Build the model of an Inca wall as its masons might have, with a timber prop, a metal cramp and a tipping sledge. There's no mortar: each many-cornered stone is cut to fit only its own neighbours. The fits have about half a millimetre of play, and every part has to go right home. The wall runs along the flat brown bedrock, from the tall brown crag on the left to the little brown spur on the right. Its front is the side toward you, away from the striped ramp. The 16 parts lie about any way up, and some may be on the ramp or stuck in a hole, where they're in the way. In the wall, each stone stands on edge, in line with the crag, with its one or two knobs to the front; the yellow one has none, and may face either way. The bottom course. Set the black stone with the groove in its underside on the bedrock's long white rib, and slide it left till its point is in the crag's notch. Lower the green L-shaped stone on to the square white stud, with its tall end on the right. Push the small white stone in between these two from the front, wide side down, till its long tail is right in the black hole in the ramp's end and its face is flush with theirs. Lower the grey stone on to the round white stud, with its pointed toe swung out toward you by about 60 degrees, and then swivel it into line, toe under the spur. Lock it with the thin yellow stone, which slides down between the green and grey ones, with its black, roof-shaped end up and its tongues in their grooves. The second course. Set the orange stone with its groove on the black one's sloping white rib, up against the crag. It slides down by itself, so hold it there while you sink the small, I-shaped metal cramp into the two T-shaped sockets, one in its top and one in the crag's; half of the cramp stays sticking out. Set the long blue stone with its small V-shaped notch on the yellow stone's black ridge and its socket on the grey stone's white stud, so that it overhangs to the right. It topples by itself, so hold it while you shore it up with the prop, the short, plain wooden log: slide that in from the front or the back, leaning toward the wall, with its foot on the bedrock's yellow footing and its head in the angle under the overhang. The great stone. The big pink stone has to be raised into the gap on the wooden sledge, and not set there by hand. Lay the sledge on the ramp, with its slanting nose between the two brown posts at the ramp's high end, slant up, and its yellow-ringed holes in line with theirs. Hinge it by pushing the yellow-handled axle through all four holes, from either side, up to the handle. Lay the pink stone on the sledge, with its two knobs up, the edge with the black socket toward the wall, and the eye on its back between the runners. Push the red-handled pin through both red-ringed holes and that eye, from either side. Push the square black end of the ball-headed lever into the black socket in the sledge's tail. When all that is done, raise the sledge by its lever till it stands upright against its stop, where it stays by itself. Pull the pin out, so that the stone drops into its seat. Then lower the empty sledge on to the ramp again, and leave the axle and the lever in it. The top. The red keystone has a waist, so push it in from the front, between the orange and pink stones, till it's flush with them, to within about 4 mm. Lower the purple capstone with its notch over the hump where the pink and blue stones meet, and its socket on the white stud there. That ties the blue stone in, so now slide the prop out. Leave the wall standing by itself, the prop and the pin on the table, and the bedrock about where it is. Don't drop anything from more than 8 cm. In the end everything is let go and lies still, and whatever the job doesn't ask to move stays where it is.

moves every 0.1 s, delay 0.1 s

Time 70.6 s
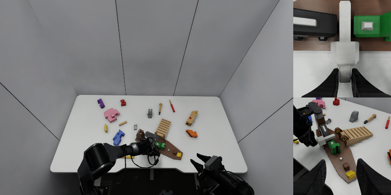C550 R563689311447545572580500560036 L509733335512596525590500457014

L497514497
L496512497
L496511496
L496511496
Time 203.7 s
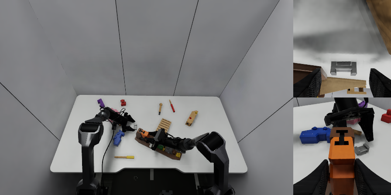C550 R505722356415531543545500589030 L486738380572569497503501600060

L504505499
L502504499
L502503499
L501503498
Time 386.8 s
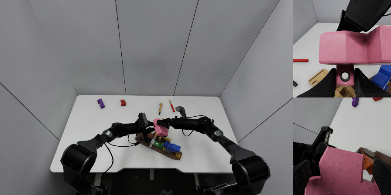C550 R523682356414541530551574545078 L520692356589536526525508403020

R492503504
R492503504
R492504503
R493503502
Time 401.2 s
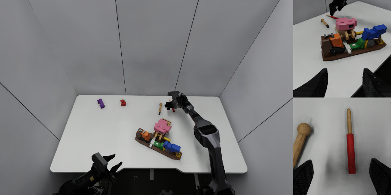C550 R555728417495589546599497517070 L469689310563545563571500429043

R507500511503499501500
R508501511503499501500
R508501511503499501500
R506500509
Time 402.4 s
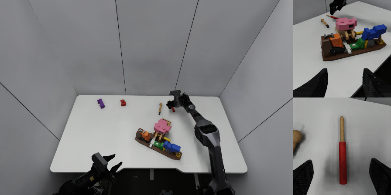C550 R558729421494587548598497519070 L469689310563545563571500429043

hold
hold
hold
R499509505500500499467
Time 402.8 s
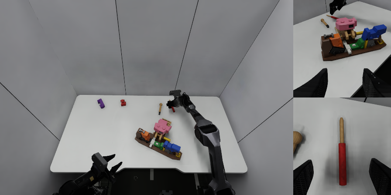C550 R558728421494587549598497519070 L469689310563545563571500429043

R499516510500500499467
R499515509500500499482
R500514507
R500512507
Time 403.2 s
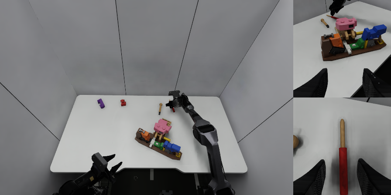C550 R557733424493587549598497519038 L469689310563545563571500429043

R501511507
R502508504
R502507502
R502507502
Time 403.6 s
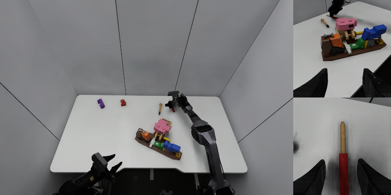C550 R557736427493587550598497519038 L469689310563545563571500429043

R501507502
R502509502
R502509502
R502507501
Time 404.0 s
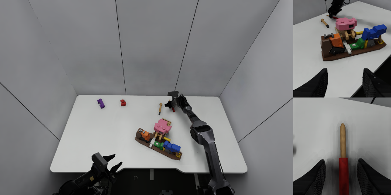C550 R557738428493586550598497519038 L469689310563545563571500429043

R502504499
R502502498
R502500498
R502500498
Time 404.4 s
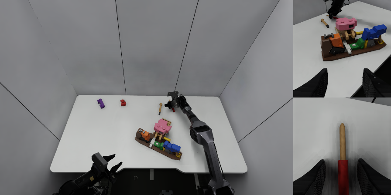C550 R557740429494586550598496519038 L469689310563545563571500429043

R502501498
R501501498
hold
hold
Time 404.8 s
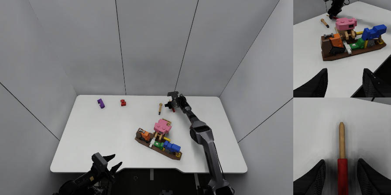C550 R557740428494587549598496519038 L469689310563545563571500429043

hold
hold
R500500500500500500462
R500500500500500500462
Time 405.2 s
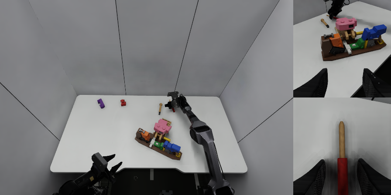C550 R557740428494587549598496519030 L469689310563545563571500429043

R500500500500500500478
R500500500500500500489
R500500500500500500489
R500500500500500500489
R500493500
R500487500
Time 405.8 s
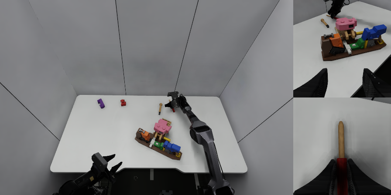C550 R557740428494587548598496519012 L469689310563545563571500429043

R500482500
R500479500
R500482500
R499486501
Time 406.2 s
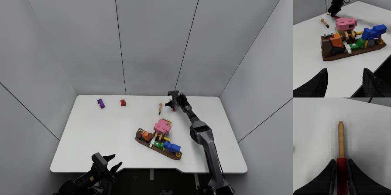C550 R558737428495588547598496519012 L469689310563545563571500429043

R499490501
R499492501
R499492501
R499492501
R499493501
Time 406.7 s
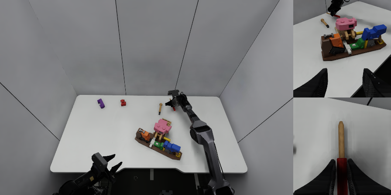C550 R558736428495588548598495519012 L469689310563545563571500429043

R499495501
R499497501
hold
hold
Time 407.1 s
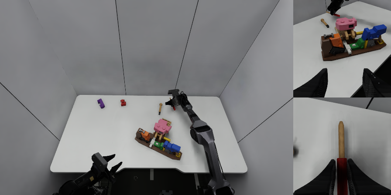C550 R558734428494587548598496519012 L469689310563545563571500429043

hold
R500502499
hold
hold
R500502499
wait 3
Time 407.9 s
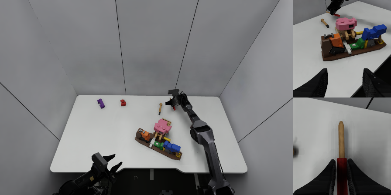C550 R558734428494587548598496519012 L469689310563545563571500429043

hold
hold
hold
R495496506505504504490 L507488506496499498489
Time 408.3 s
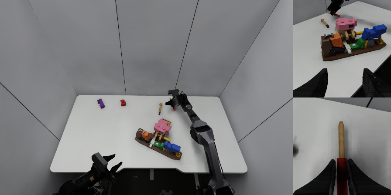C550 R558734428494588548598496519012 L469689310563545563571500429043

R490492511510508506490 L513476512491499496489
R490492512510508507490 L513472512491499495494
R489491511510507507490 L515469516492499494500
R486490509510506507490 L517470521490499493500
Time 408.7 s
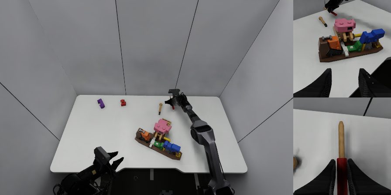C550 R556733431493583556599501511012 L473684314563549560571493430032

R485489509510507508490 L520468525488499492500
R487491507508505506490 L516473518492501493500
R486491505508504507490 L516477521493501493500
R484490504509504508490 L517481527491500493500
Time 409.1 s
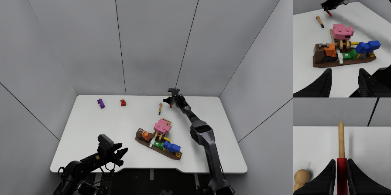C550 R553730433491576564600507505012 L478676321565552555572479434032

R482488505510504510490 L519480533489499493500
R485490504508503508490 L514483525493500494500
R483489503507502508490 L513489527492499493500
R481488501507502510490 L513494531490499492500
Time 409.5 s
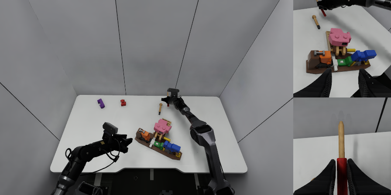C550 R549728435488570571599516501012 L483672329567555550572468438032

R478487500509502512490 L515495538488499492500
R482490500507501509490 L511494526493500494500
R481490499506500509490 L509498526493499494500
R479488497506499510490 L508504530491499493500
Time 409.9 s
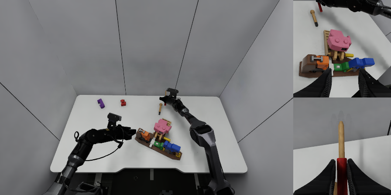C550 R543725435482562577596528500012 L487674341570557543571454446032

R476486496507499513490 L509506537489498492500
R481489497506499509490 L506502526493499494500
R481486498507497509490 L505505525493499494500
R480482499508496509490 L504509528492499493500
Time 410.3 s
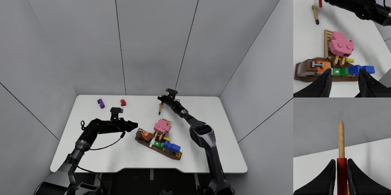C550 R538721435476554581592539502012 L489678351572558538569443456032

R477478500510495511490 L504515533490498492500
R481483500508496508490 L503508524493498493500
R486493496504498505490 L502509524494498493500
R490502492499500503490 L501512527493498492500
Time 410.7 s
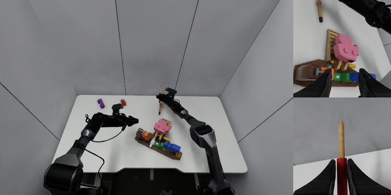C550 R533716435467544584588547509012 L490685360574558534567434466032

R492506490497501503490 L500517532492497491500
R493505492 L500511524494498493500
R486499490500498506490 L499512523495497493500
R479493487502497510490 L498514525494497492500
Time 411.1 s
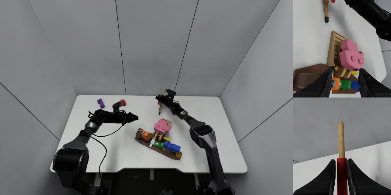C550 R531718433466546582586551507012 L490693369576557531564427477032

R475490486502496513490 L497517528494497491500
R469486481502493516490 L499508519497498494500
R465483477502491519490 L501498510500500496500
R463482472501490521490 L502491504502501497500
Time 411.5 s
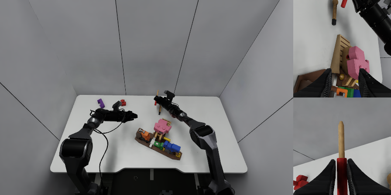C550 R524715428457538582577563510012 L488701376578555530560421487032

R462482469500489521490 L502489502503501498500
R473487478500492514490 L502490501503501498500
R475488477499491514490 L502491501503501498500
R474488473498490516490 L502491501502501498500
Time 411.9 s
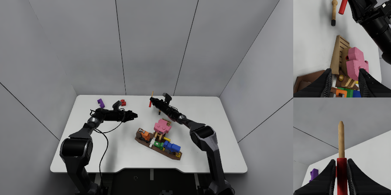C550 R514710420443528578561578517012 L489700376579554530560421487032

R478491477498492512490 L501493501
R476490473497491513490 L500495500
R475488469496489514490 L499498500
R481491475497491512490
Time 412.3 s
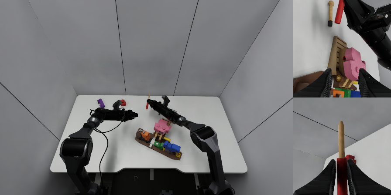C550 R508707413433520572546587518012 L489699377580553529558420485032

R481491474496491511490
R482492474496491511490
R483491473496491511490
R486494480497493507490
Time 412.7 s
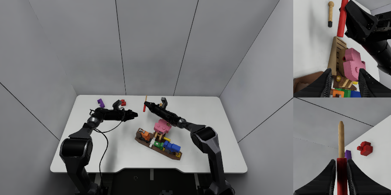C550 R503704406426514566534592518012 L489698377580553530558420485032

R489495483498493506490
R490496484497494505490
R491496484497494505490
R491497486498495504490
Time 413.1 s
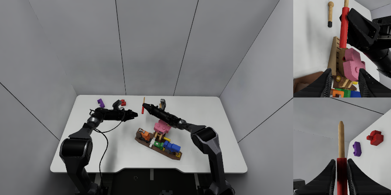C550 R500702400421510560524596516012 L489698377580553530558420485032

R491497487498495504490
R491498488498495504490
R492498488498495503490
R492498488499496503490
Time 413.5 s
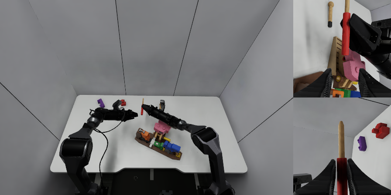C550 R498701397418507557519597515012 L489698377580553530558420485032

R493498490499497502490
R494499493
R496499495
R497500497
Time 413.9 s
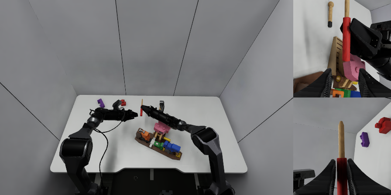C550 R497700395417506555517597514012 L489698377580553530558420485032

R497500497
R497500497
R497500497
R497501498
R498501499
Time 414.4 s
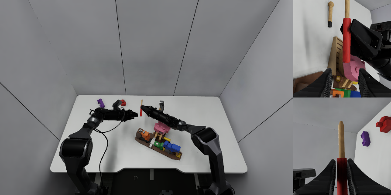C550 R497700394416506555516598514012 L489698377580553530558420485032

hold
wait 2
L508503503501501500500
L514506506
L513506507
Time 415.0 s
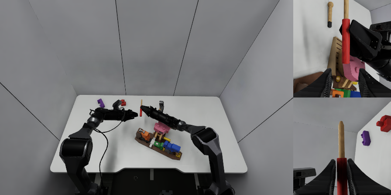C550 R496700394416506554516598514012 L490698377580552530558420484032

L513509509
L512511510
L513511510
L509509508
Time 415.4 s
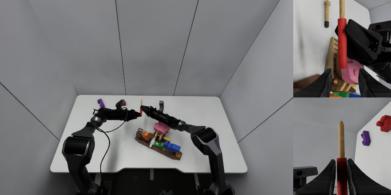C550 R496700394416506554516598514012 L494700378581552529557420484032

L508508507
L507508507
L508508507
L509509508
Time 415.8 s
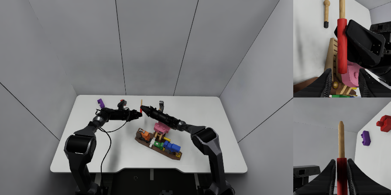C550 R496700394416506554516598514012 L496701379580552529557420484032

L509509508
L507508507
L505506505
L503504505
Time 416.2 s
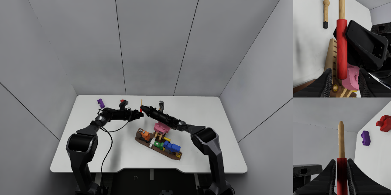C550 R496700394416506554516598514012 L498703380580552529557420484032

L502504505
L502504504
L502505504
L501504503
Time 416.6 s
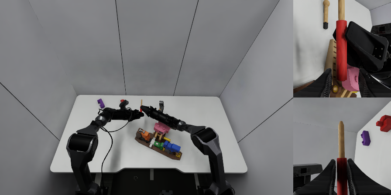C550 R496700394416506554516598514012 L498703380580552529558420484032

L501502502
hold
hold
hold
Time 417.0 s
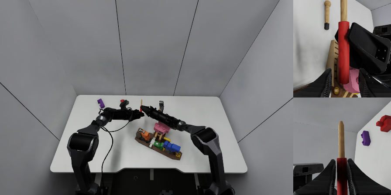C550 R496700394416506554516598514012 L499704381580552530558420484032

hold
L500501500500500499469
L500501500500500499469
L500500500500501500484
L500500499500501500489
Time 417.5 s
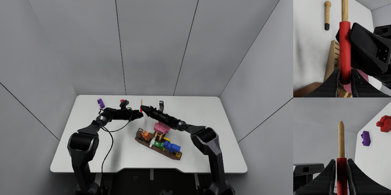C550 R496700394416506554516598514012 L499704381580552530558420484012

L500499499500501499489
L500499499500501500489
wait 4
R500500500500500500523
R500500499500500500523
R500500499500500500517
hold
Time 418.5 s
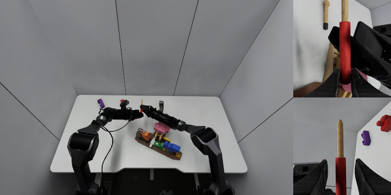C550 R496700394416506554516598514033 L499703381580552529558420483012

L499502500
L499501500
hold
R513500494
R524500487
R532492483503501498500 L502499502504503502490
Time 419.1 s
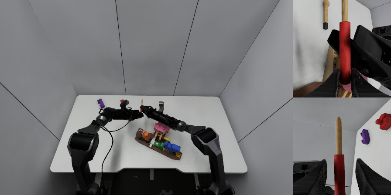C550 R497701392416507554516598513034 L499703381580552529558420483012

R537483485506504496500 L504498503509508505490
R530482489507504496500 L505497504510509505490
R525475493510506493500 L507496504512511506490
R523468496513509490500 L510496503513514507490
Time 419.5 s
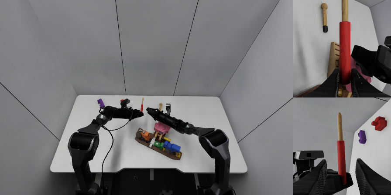C550 R507697387418508556521596517034 L499703382580553529560424474012

R525463497514511487500 L511495502515516508490
R528464497514513486500 L511496502516517509490
R520478498508509490500 L508498500511512506490
R521481495507509489500 L507499501510512506490
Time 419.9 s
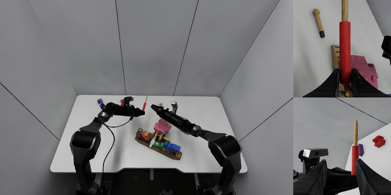C550 R514686385424508564534590529034 L501701384579555526560434455012

R523480491508509487500 L508499501511513507490
R520483492507508489500 L507499501509511506490
R522481489507508489500 L507499500510511506490
R525481485506509487500 L507499501511512507490
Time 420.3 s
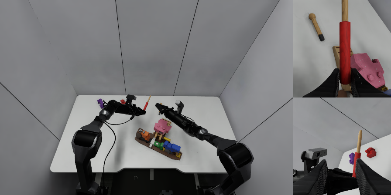C550 R521678383432511572549581534034 L502701385578559523558446440013

R522485486505508488500 L507500501510511506490
R524486483505507488500 L507500501510512506490
R527487480505507487500 L506501501510512506490
R526488480504507487500 L506501501509511506490
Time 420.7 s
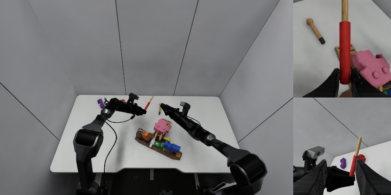C550 R528672378439513578560572535034 L503700386576561521555456429012

R526490477504506487500 L506502501509511506490
R527493473503506486500 L506502501510512507490
R528495472503506486500 L505502501510512507490
R528499470502504485500 L505503501509512507490
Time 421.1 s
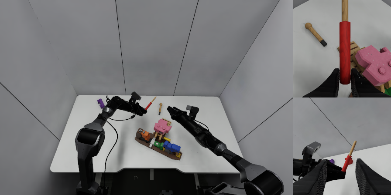C550 R538666369447517583573559534034 L504701388574565519548470418012

R528502468501503485500 L504504501509512507490
R528504466501503485500 L505504501509512507490
R518504477500502489500 L504503500506508505490
R516507476499501490500 L504503500506508505490
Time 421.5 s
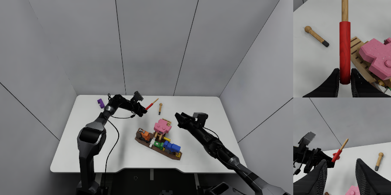C550 R547665358453522585583545534034 L505702389571568517540482410012

R517511471499500489500 L504504501507509506490
R521513465499499487500 L504505502508511507490
R515511475498500490500 L504504501506509505490
R513513475498498490500 L503505500505509505490
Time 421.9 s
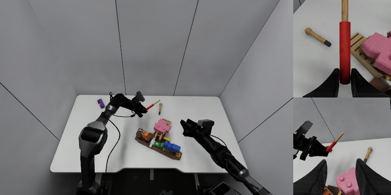C550 R553667348456527585587536534034 L505703390568572517532491406012

R514515470499497489500 L503506501506510506490
R516518464499496487500 L503507501507511507490
R515522463499494487500 L503508501508512508490
R513525463498493488500 L502509501508512508490
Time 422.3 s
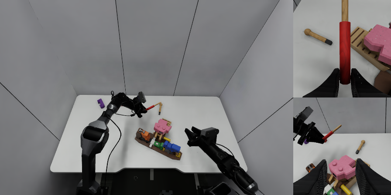C550 R558670338457532584590525537034 L505704391564575515523500403012

R511526462498492488500 L502510501508512508490
R506519474498494492500 L502507500505509505490
R505521475498493492500 L502508501504509506490
R504523472499491491500 L502510501505510507490
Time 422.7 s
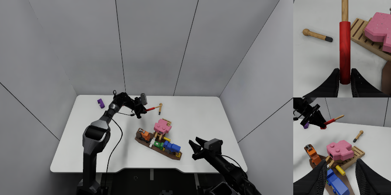C550 R561676327455537581589514543034 L504707392560579514511509401012

R505528466498489490500 L501512501506511508490
R503531464498488489500 L500515500506513509490
R502532464499487489500 L500517500506514510490
R501528470499488491500 L500515500505513509490
